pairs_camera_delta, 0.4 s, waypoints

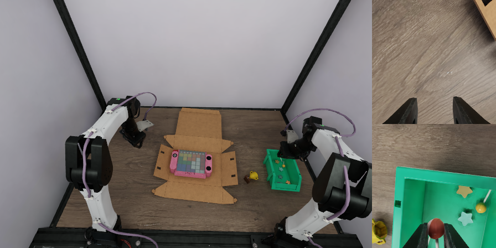R 435 143 830, -17 43 89, 98 9 15, 12. L -223 92 832, 4 64 77, 76 48 -44, 28. Camera 804, 1 -68 -73

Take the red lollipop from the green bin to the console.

R: position x=-56 y=-6 z=-10 rotation rx=+2.6 ry=-13.0 rz=-20.2 grip=-3 | L: grip=+1
